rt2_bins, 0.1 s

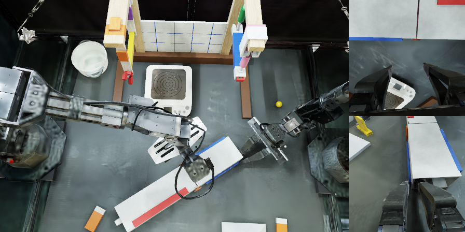R -3 -170 27, -51 73 -45, 82 57 0, 13. L 15 19 92, 6 -8 -99, -59 80 -10, 59. Camera -183 23 836, 36 2 -93, 5 -100 0

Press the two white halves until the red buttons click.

0 130 124 131 128 128 128 180 128 128 128 128 128 128 0
